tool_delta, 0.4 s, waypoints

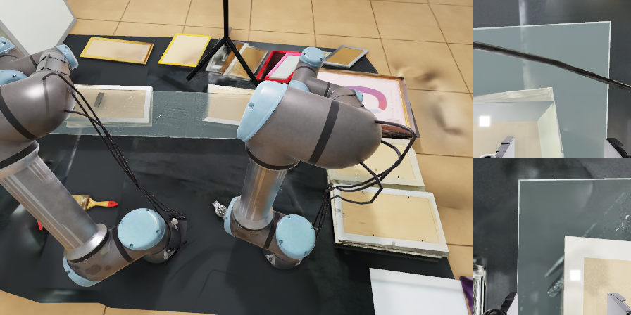R 231 859 653, -8 100 0, -99 -8 6, 88. L -712 860 670, 8 100 -1, -100 8 5, 88. Camera 940, 2 89 46, 100 -2 0

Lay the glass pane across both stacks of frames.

R468508501499500500500 L469498500501500500499
